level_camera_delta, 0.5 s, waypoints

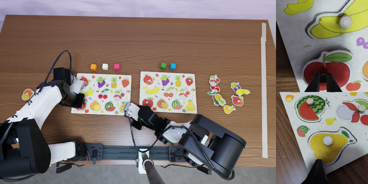R -37 776 125, -70 61 37, 46 -2 89, 0. L -284 765 171, -1 100 2, 99 1 -16, 11. Camera 795, 1 96 29, 100 -1 0

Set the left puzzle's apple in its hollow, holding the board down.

R510515492494500492500 L500506496497500500492
